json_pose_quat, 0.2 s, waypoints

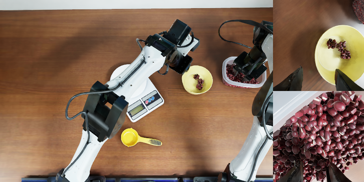R 404 -359 48, -12 3 -99, -74 -67 7, 25. L 423 -129 108, 16 -47 -87, -66 -71 26, 42. Camera 29 35 908, 34 1 -94, 0 -100 -1
{"right": {"position": [0.404, -0.359, 0.048], "rotation": [0.010, 0.911, -0.407, -0.059], "gripper": 0.025}, "left": {"position": [0.423, -0.129, 0.108], "rotation": [0.201, 0.910, -0.325, 0.162], "gripper": 0.042}}

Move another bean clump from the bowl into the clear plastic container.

{"right": {"position": [0.406, -0.360, 0.071], "rotation": [0.007, 0.912, -0.408, -0.034], "gripper": 0.026}, "left": {"position": [0.441, -0.159, 0.092], "rotation": [0.207, 0.904, -0.329, 0.180]}}
